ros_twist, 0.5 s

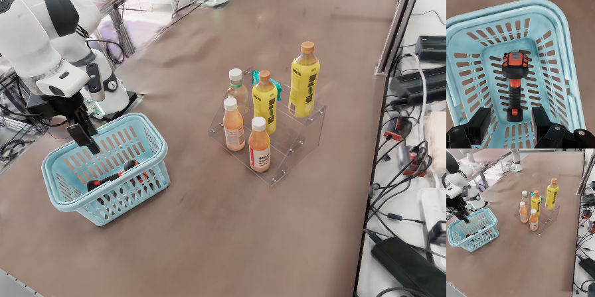R 297 -321 235, 1 0 -100, 70 -71 0, 52. Camera 867 -620 748, -34 56 -76, 91 39 -12

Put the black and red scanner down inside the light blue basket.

finished: true
